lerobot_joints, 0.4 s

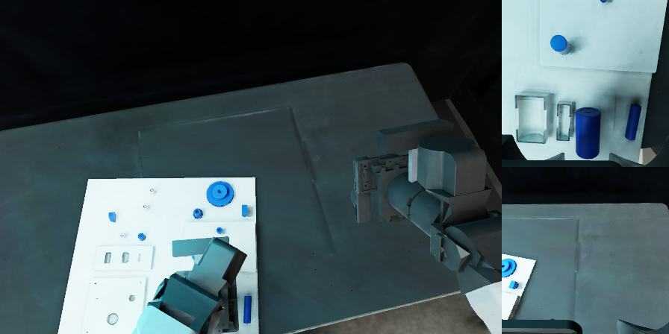R joints -1 73 70 -41 -1 0, 335 -253 218, 72 0 -69, -1 -100 -1, 73. L joints -41 94 65 -51 -5 -32, 211 60 64, 18 -4 -98, -14 -99 1, 51. Camera 145 9 794, 44 -11 -89, -22 -98 1
{"right_j1.pos": -0.9, "right_j2.pos": 72.6, "right_j3.pos": 70.4, "right_j4.pos": -41.4, "right_j5.pos": -0.6, "right_j6.pos": 0.1, "right_grip.pos": 99, "left_j1.pos": -40.7, "left_j2.pos": 93.9, "left_j3.pos": 64.6, "left_j4.pos": -51.2, "left_j5.pos": -5.2, "left_j6.pos": -31.9, "left_grip.pos": 69}

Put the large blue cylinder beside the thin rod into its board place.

{"right_j1.pos": -0.9, "right_j2.pos": 72.6, "right_j3.pos": 70.4, "right_j4.pos": -41.4, "right_j5.pos": -0.6, "right_j6.pos": 0.1, "right_grip.pos": 99, "left_j1.pos": -41.7, "left_j2.pos": 92.6, "left_j3.pos": 64.1, "left_j4.pos": -51.0, "left_j5.pos": -6.4, "left_j6.pos": -33.0, "left_grip.pos": 68}
